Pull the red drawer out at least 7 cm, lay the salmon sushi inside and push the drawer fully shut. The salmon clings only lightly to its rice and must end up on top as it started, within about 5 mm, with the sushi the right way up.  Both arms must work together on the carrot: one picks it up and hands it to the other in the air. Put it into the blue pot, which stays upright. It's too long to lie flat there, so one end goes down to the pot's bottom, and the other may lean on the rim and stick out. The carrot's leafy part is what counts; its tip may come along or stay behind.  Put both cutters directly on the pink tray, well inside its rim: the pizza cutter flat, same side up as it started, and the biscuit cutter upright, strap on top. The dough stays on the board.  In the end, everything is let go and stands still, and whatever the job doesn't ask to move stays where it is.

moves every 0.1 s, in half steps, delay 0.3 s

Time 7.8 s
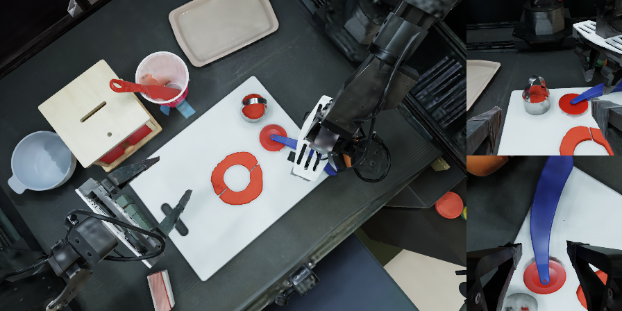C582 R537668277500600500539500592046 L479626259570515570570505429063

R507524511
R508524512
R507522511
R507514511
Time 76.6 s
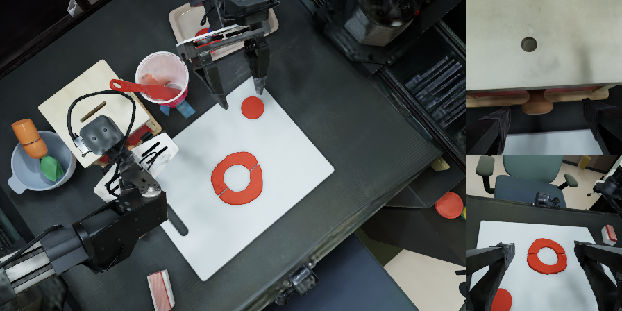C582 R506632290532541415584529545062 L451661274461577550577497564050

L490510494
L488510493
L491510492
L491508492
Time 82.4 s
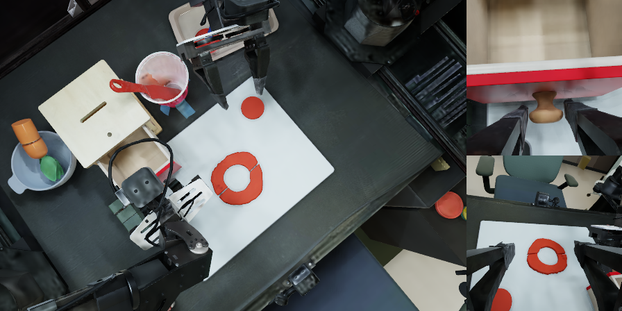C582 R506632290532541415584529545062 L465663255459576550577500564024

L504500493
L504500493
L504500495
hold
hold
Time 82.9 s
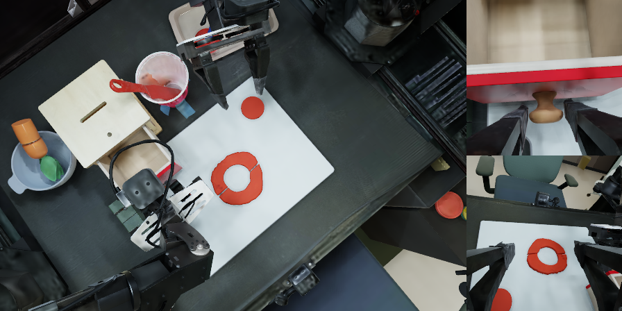C582 R506632290532541415584529545062 L466663254459576550577500564024

L501500498498500499533
L501500498498500499533
L502500501501502498526
L502498504503502500507
L502496504
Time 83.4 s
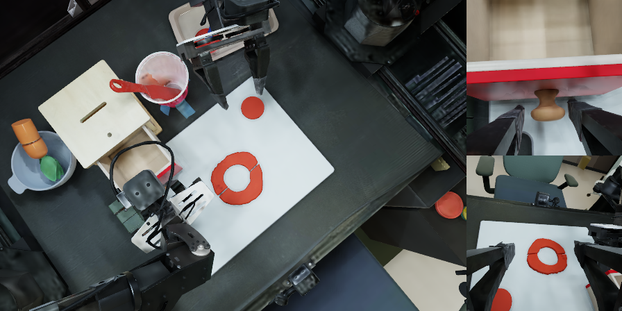C582 R506632290532541415584529545062 L466663253459577548576500565040

L502496504
L500496506
L514470478500504497500
L527442449498506496500
L527444428489514491500
L513460422480520486500
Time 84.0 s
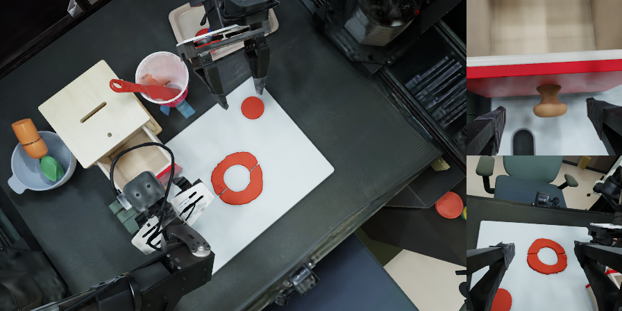C582 R506632290532541415584529545062 L466664252459577548576501565056

L503478447485516487500
L493490447483516489500
L489496436479520488500
L491496443482518487500
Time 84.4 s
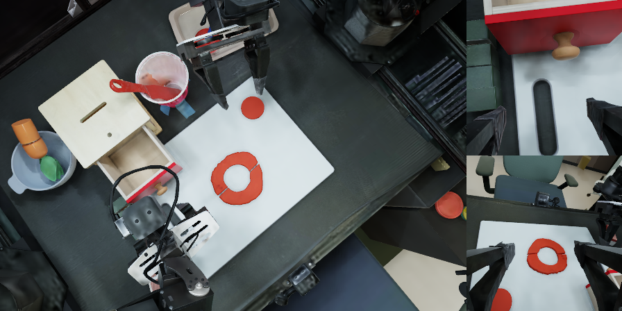C582 R506632290532541415584529545062 L469656239465583544581503559056

L492496438482518487500
L487500432479520488500
L489500441483518489500
L492506441482518487500
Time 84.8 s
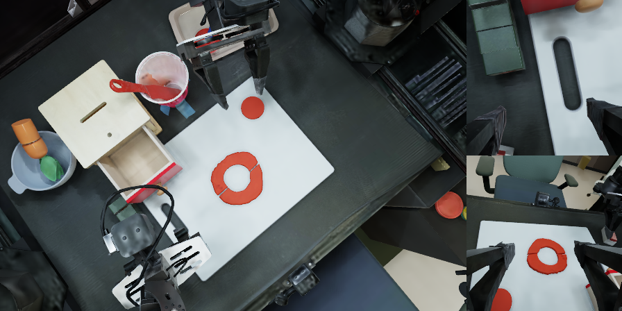C582 R506632290532541415584529545062 L468656228475590536586504551056

L491512443481518489500
L492512444482518490500
L494508466490512494500
L497510476492510494500
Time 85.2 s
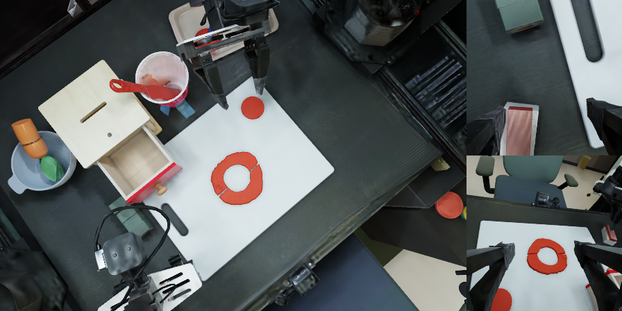C582 R506632290532541415584529545062 L467656217485595527591503542056

L497512479492510494500
L497514476492510494500
L497512479494508495500
L497510485494508495500
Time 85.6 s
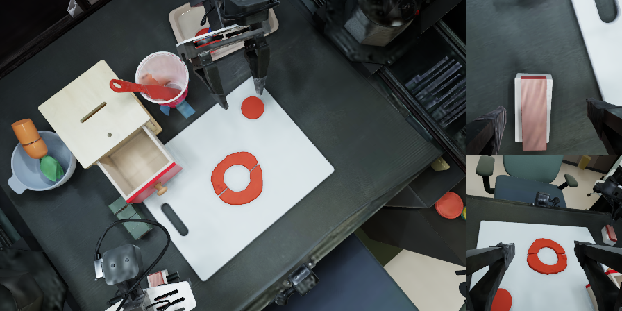C582 R506632290532541415584529545062 L466658209490598520594502535056

L498510487495508496500
L498510487495506496500
L498510487495506496500
L496510489497506497500
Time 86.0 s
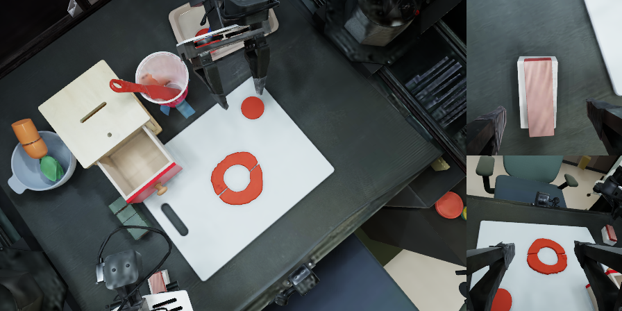C582 R506632290532541415584529545062 L466659206493599516595501532056

L497506495
L498504499
L499504502
L499502504
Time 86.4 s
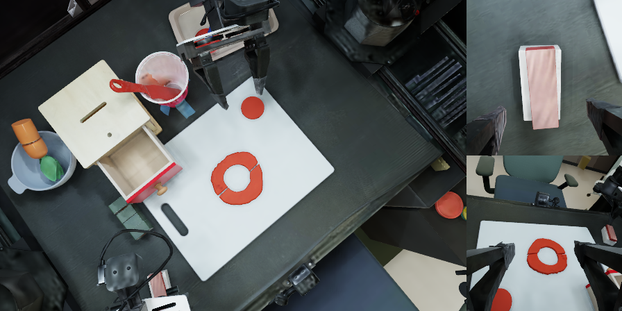C582 R506632290532541415584529545062 L466660203495599513596501529056

L499502504
L499502504
L496504505
L499502504
L497502503
L497502503
L497502503
L497502503
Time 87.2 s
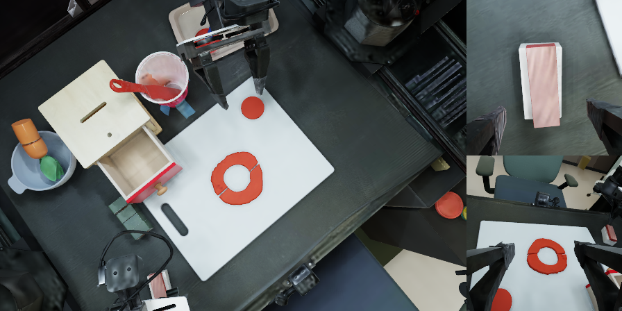C582 R506632290532541415584529545062 L466661202496599512596501529056

L499502504
L496502505
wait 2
L500522503
L500538503
L499546502
L499532502
L499528502
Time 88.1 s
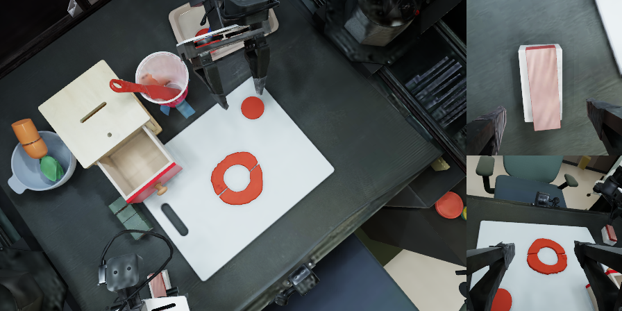C582 R506632290532541415584529545062 L466662203496599513596500528056

L496528502
L497528500
L499526502
L497522500
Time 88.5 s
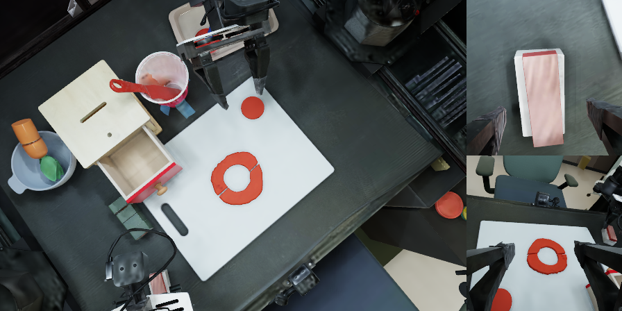C582 R506632290532541415584529545062 L466668203497599513596500527056

L497522500
L496522502
L497520500
L497512500
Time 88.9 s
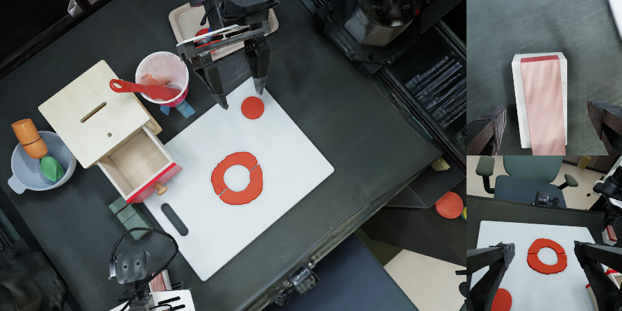C582 R506632290532541415584529545062 L466671203497599513596500527056

L496508502
L496506502
L496506502
L494506500
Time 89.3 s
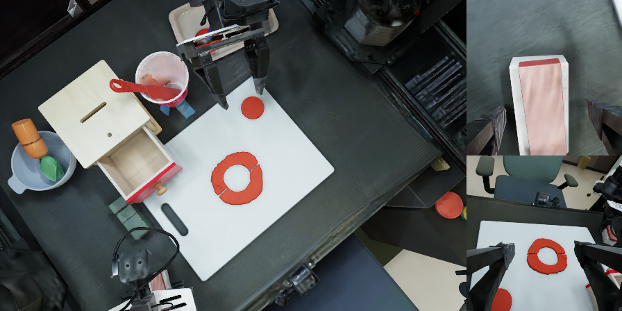C582 R506632290532541415584529545062 L467673203497599513596499527056

L494506500
L496506502
L496506502
L496506502
L496506502
L496506502
L497504500
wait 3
L500500500500500500460
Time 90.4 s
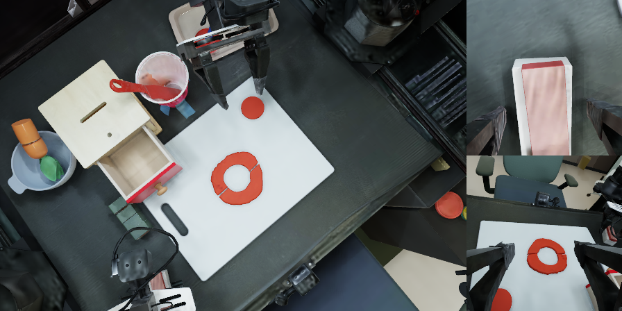C582 R506632290532541415584529545062 L466674203496599513596500527056

L500500500500500500460
L500500500500500500460
L500500500500500500465
L500500500500500500465
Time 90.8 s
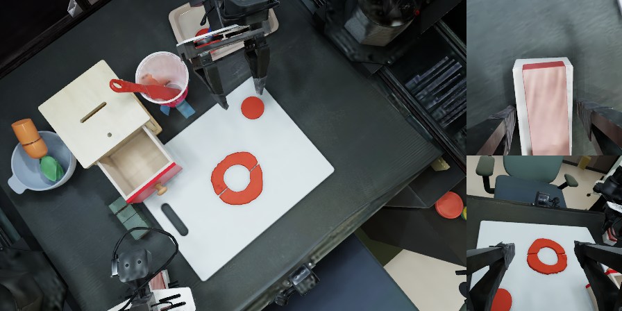C582 R506632290532541415584529545062 L466674203496599513596500528039

L500500500500500500465
L500456500
L500412500
L504382517
L506376534500498494490
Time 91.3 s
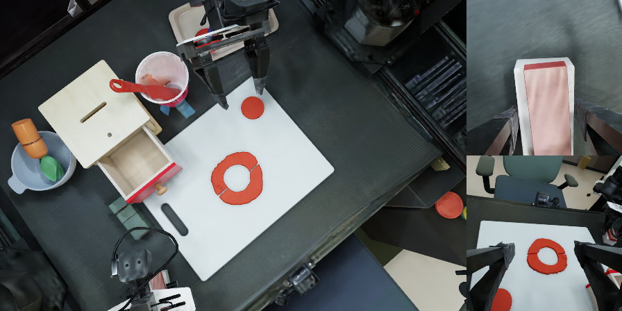C582 R506632290532541415584529545062 L466674203496599513596500528036

L503402555500490494490
L500428571500482494490
L501444574498482496490
L498452577500482497490
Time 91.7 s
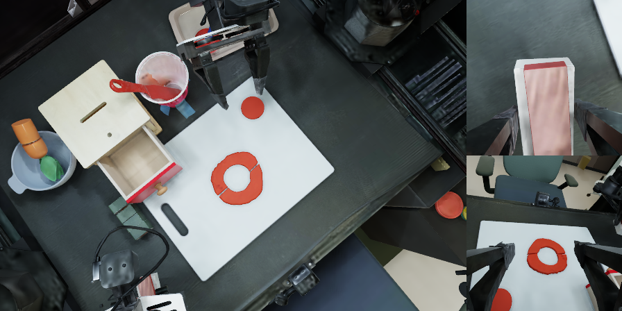C582 R506632290532541415584529545062 L464657206494599513596502528036

L500456578501484496490
L498458580501484496490
L498460582501484496490
L496460586501482496490
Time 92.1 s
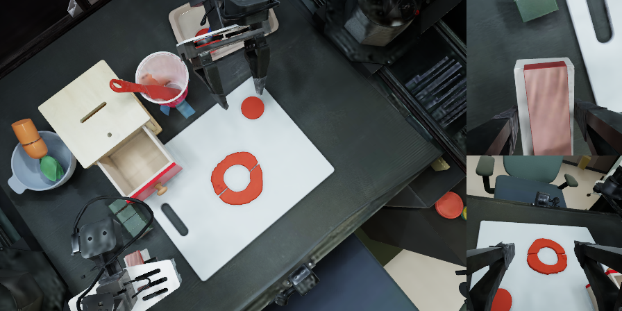C582 R506632290532541415584529545062 L462649218493599512592502538036

L497462584501484496490
L496472586501484496490
L495480587501482496490
L496484588501482496490
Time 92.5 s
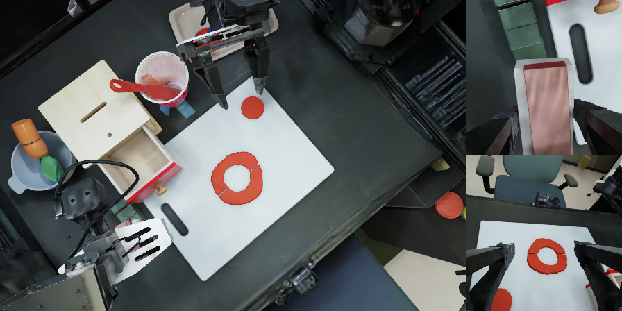C582 R506632290532541415584529545062 L460644232492599511588502547036

L495490590503484497490
L496494583503486497490
L496498573503488497490
L497496563503490497490
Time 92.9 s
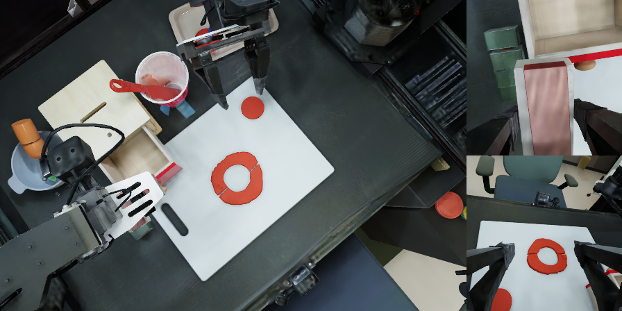C582 R506632290532541415584529545062 L458642246491599510582501557036

L500496555503494497490
L503496547
L503496539
L503494534504498495490
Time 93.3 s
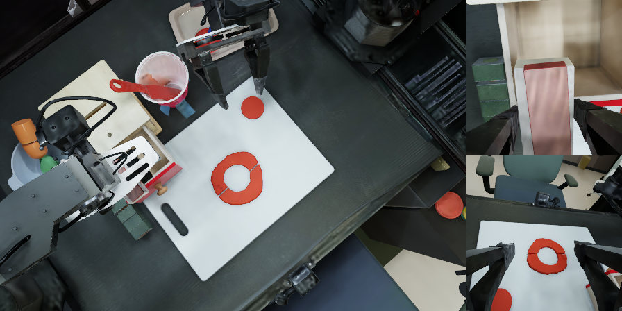C582 R506632290532541415584529545062 L456643256490599509578502562036

L504492529504498495490
L502492528
L504492529
L504492529
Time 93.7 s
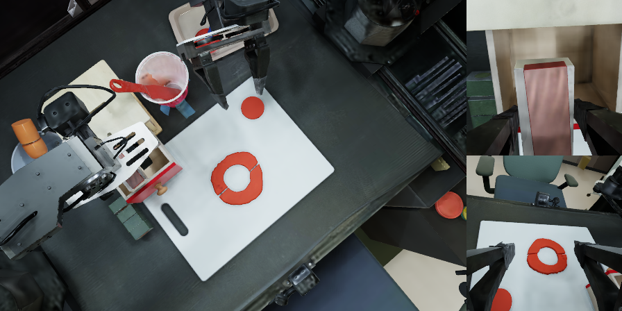C582 R506632290532541415584529545062 L455645261490599509577502564036

L505492525
L504490519
L504488517
L506486515
